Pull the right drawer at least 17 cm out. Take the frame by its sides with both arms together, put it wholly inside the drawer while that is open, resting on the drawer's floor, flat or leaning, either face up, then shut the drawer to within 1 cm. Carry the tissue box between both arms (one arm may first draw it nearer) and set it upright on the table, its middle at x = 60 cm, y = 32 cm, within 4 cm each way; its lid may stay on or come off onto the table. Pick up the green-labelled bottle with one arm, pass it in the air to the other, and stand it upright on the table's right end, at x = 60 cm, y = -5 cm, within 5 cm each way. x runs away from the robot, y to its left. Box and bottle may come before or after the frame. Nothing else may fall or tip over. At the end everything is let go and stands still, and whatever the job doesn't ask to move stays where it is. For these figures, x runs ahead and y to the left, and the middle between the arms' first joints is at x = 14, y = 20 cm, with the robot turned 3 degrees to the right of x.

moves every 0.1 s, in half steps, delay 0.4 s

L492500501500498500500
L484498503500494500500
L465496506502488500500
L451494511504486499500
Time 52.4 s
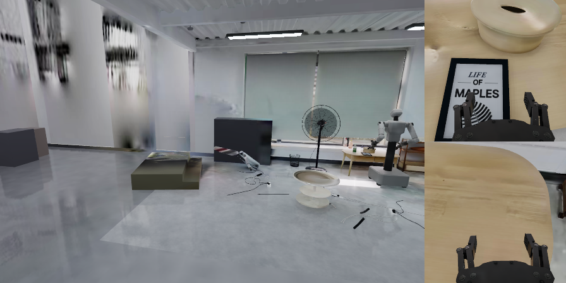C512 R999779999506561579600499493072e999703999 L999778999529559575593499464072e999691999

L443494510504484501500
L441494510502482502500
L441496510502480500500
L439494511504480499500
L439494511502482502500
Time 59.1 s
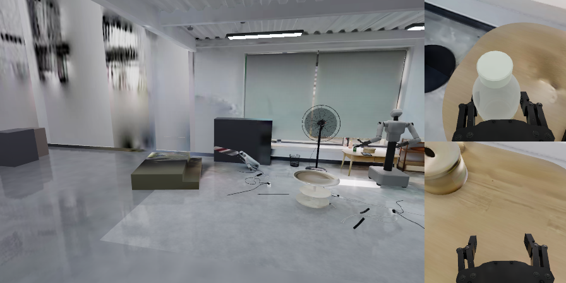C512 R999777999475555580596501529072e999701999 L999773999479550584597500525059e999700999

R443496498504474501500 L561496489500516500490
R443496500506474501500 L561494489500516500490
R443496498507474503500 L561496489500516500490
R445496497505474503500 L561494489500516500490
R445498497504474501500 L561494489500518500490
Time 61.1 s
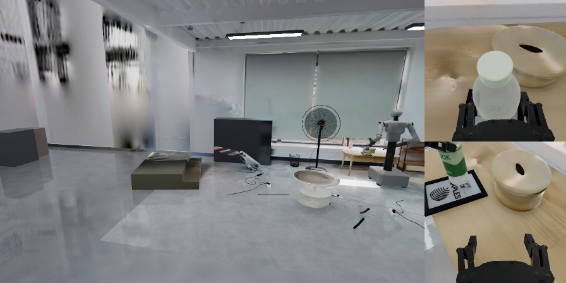C512 R999775999437545563571500571072e999705999 L999767999526550582595500470059e999695999

L559494492500516500490
L561494489500516500490
L561492491502516500490
L559494490500516500490
L559494490500516500490
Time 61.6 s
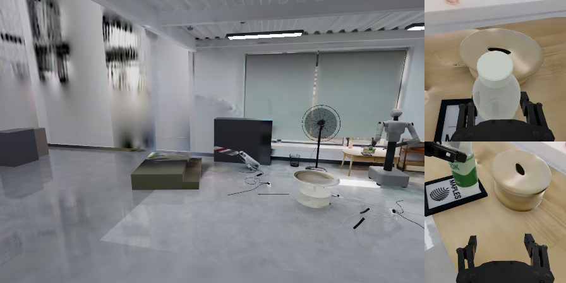C512 R999775999437545563571500571072e999705999 L999766999538551577590500456059e999697999

L561492491502516500490
L561494491500516500490
L561496489500516500490
L556492492502516498490
L535496494500510498490
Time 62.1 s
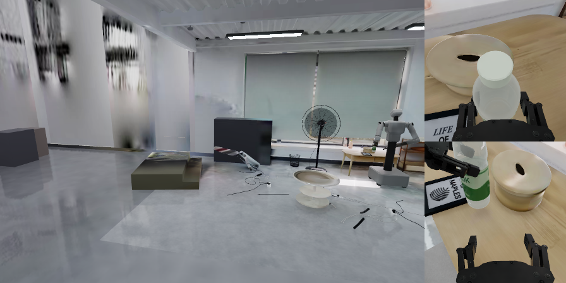C512 R999775999437545563571500571072e999705999 L999765999549550572583500444059e999700999

L528498497500508500490
L530498495500508500490
L530496495500506500490
L524498496500506500490
L520496499
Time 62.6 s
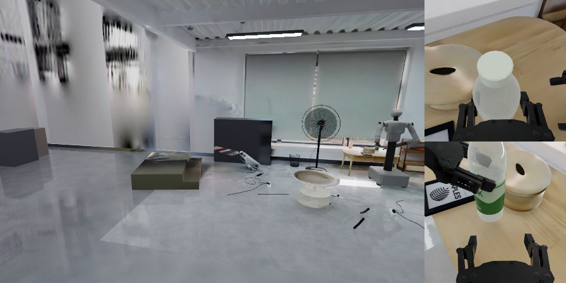C512 R999775999437545563571500571072e999705999 L999764999556550565576500435059e999702999

L514498500500504500490
L514498498
L512498498500504500490
L512498498
L510500500
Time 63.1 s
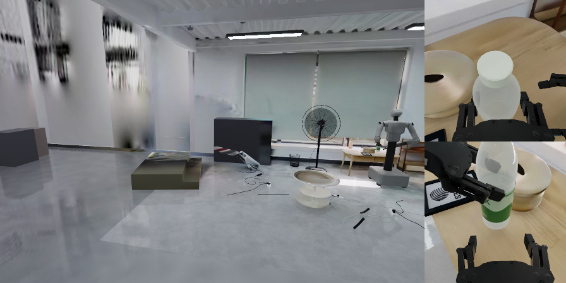C512 R999775999437545563571500571072e999705999 L999763999559550563573500431059e999703999

L510500498500502500490
L504498501
hold
hold
hold
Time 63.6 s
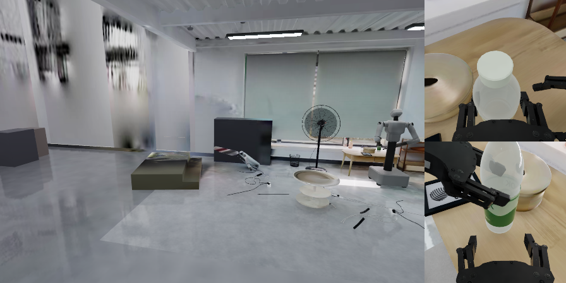C512 R999775999437545563571500571072e999705999 L999763999561550561571500430059e999704999

R495504509
R489508516
R478512526
R473516531
R471514533
R475512529
R485508519
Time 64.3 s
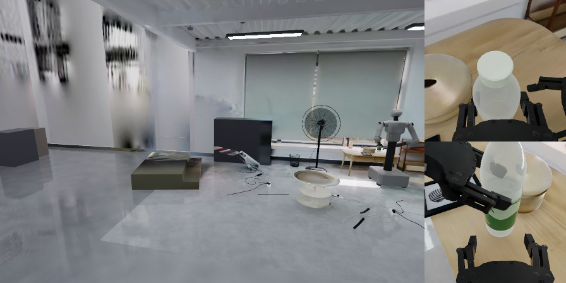C512 R999776999437545563570500571072e999707999 L999763999561550561571500429059e999704999

R488508514
R488508514
R486506515
R490506512
R491504508
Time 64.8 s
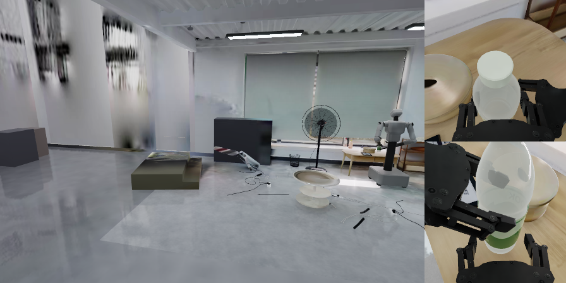C512 R999779999437545563570500571072e999709999 L999763999561550561571500429059e999704999

R493504507
R493504509
R493504509
R493504507
R497502505
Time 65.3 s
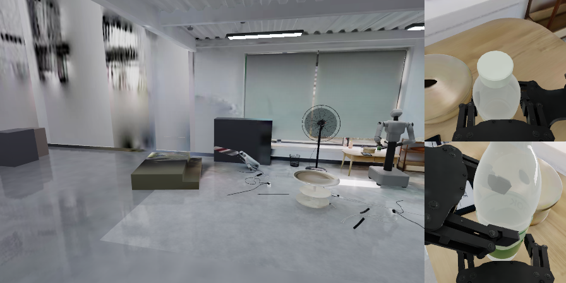C512 R999780999437545563570500571072e999710999 L999763999561550561571500429059e999704999

hold
hold
hold
R500502500500500500477
R500500500500500500477
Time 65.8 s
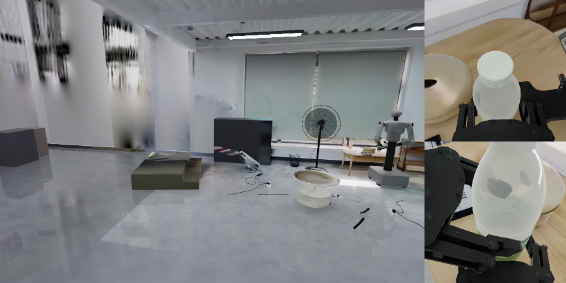C512 R999780999437545563570500571072e999711999 L999763999561550561571500429059e999704999

R500500500500500500486
R500500498500500500490
R500500498500500500491
R500500498500500500491
hold
hold
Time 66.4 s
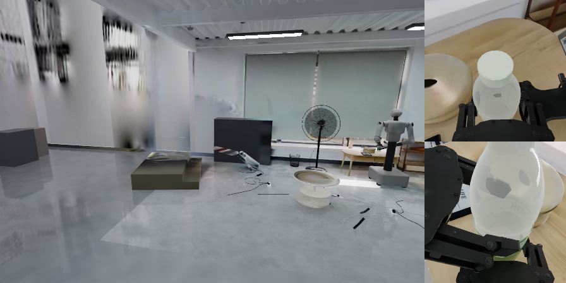C512 R999781999437545563571500571059e999711999 L999763999561550561571500429059e999704999

hold
hold
L500500500500500500515
L500500500500500500515
L500502500500500500510
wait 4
R508498511 L492496491
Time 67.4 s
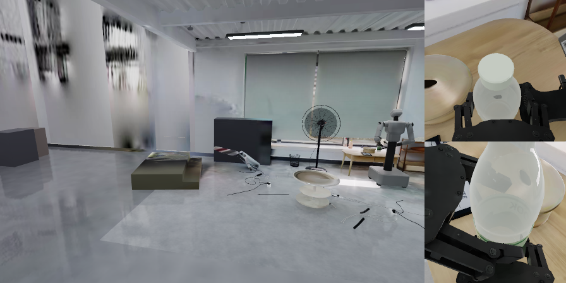C512 R999781999437545563571500571059e999711999 L999763999561550561571500429071e999704999

R515498518 L485492482
R533500527500504500490 L471486471
R546502533500506500490 L463482464
R555504527500512500490 L459484461
R560506520500518500490 L459486461500502502500
R561508512498520500490 L460506466498510511500
R560510508498520500490 L463526472493518517500
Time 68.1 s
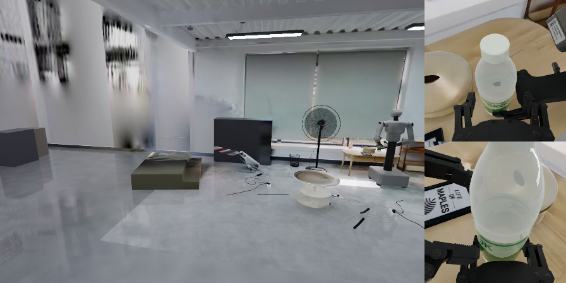C512 R999781999438545564572500570059e999711999 L999760999561550561571500429071e999700999

R559508510500522500490 L464536480492524524500
R559508510500522500490 L465540484494526525500
R558508508498520500490 L463540488494526525500
R559508510498520500490 L465546486492526526500
R559508510500520500490 L465544486494526525500
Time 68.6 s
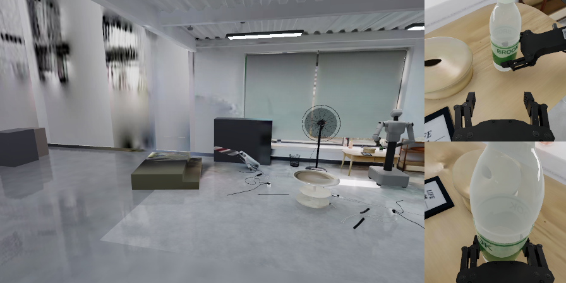C512 R999782999450545574582500557059e999711999 L999764999562560551562504421071e999694999

R558508508500520500490 L465544486494526525500
R558508508498522500490 L465544484492526526500
R559508510498522502490 L467544485492526526500
R559508510500520502490 L465544486492526526500
R561510510500520500490 L465544486492526524500
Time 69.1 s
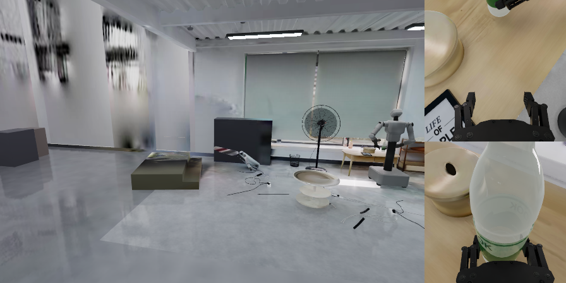C512 R999783999463545581591499541059e999711999 L999775999556576533540511409071e999692999

R559508512500520500490 L465544486492526524500
R557504512500520500490 L465546486492526526500
R559504512500522500490 L465544486492526526500
R559506512500522500490 L465544486492526526500
R555514513500516500490 L463544488494526525500
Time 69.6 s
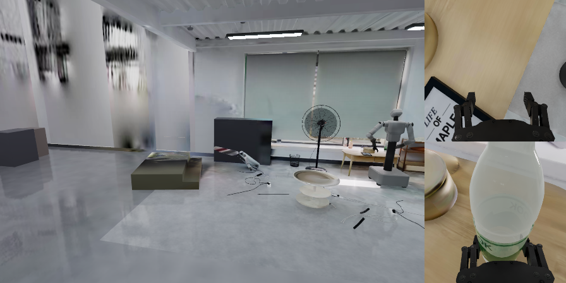C512 R999785999478545586597500524059e999711999 L999787999542589515514509401071e999692999

R549518512500510502490 L467540487494524523500
R532514507 L482526491495514515500
R523516506 L495514495497508507500
R523518506 L493512495497508507500
R525518506 L493512493497506507500
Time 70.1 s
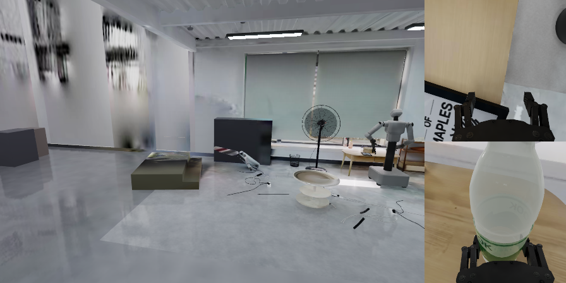C512 R999788999491545589600500510059e999711999 L999799999522598501489503401071e999694999

R521514504 L497508496499504504500
R515508504 L499506496
R513508504
R513508504
R511508502
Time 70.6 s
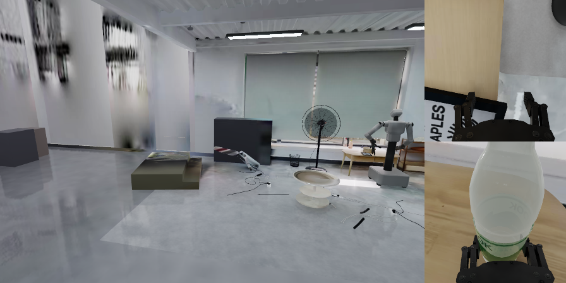C512 R999792999491545589600500509059e999711999 L999802999516599498483500401071e999695999

R511508502
R511508502
R509504503
R504504501
R504504501
